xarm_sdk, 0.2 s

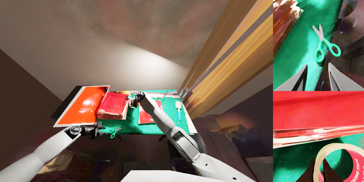R 615 114 39, 12 49 -87, 97 -26 -1, 14. L 359 327 55, 23 -66 -72, -94 -33 0, 39. Base. Camera 159 59 742, 69 0 -72, 0 -100 -1
right.set_servo_cartesian([615.0, 114.3, 39.3, -179.1, -29.9, 74.6])
right.set_gripper_position(130)
left.set_servo_cartesian([359.4, 327.4, 55.3, -180.0, -44.3, -70.8])
left.set_gripper_position(371)
base.move(0.0, 0.0, 0.0)

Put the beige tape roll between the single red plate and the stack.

right.set_servo_cartesian([616.2, 106.3, 57.7, -179.3, -30.0, 74.7])
right.set_gripper_position(0)
left.set_servo_cartesian([359.5, 327.5, 55.3, -179.9, -44.2, -70.8])
left.set_gripper_position(375)
